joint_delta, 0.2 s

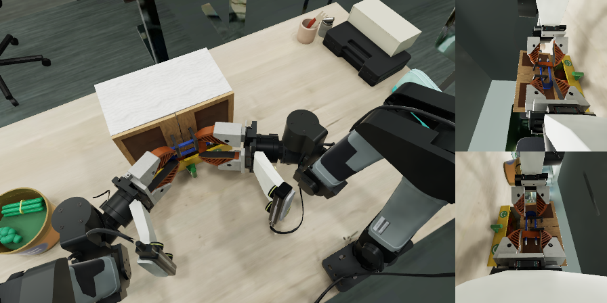R joints 14 103 21 77 -43 -87, 341 -29 141, 53 84 -5, 11 -1 99, 54. L joints -8 103 25 73 54 89, 346 49 141, 47 -88 -6, -11 1 -99, 36. Camera 66 58 659, 41 -21 -89, -46 -89 0

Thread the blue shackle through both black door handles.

R502488501487498487485 L501501499509507499485
